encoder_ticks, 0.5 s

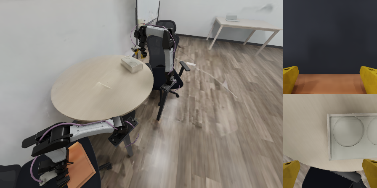R joints -2 106 104 -80 -13 -80, 374 -288 186, 14 21 -97, 97 -20 10, 93. L joints 64 157 78 19 -10 -17, 186 760 -219, 6 52 -86, 99 -10 0, 93. Camera -254 450 660, 42 -53 -74, -77 -64 2
2027,3258,3236,1135,1905,1139,93,2779,3838,2939,2262,1933,1854,93

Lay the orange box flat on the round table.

2027,3258,3236,1135,1905,1139,94,2806,3754,2807,2259,1959,1784,94
